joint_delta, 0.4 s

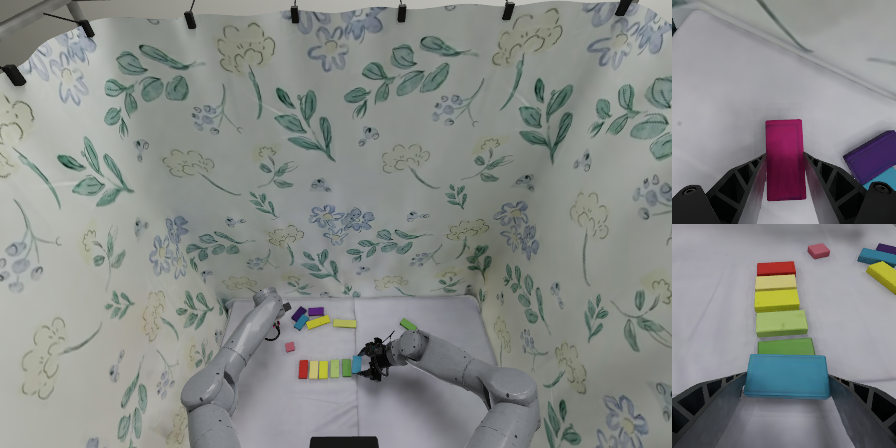R joints -23 -46 -16 -80 49 2 33, 412 -47 47, 8 70 -71, 99 -11 0, 58. L joints 32 -59 -22 -55 -123 33 61, 581 268 55, 30 15 -94, 47 -88 1, 27. Camera -40 -7 1254, 68 2 -73, 0 -100 -3

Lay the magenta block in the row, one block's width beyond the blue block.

R492452487593477429566459 L501501500500500499500473
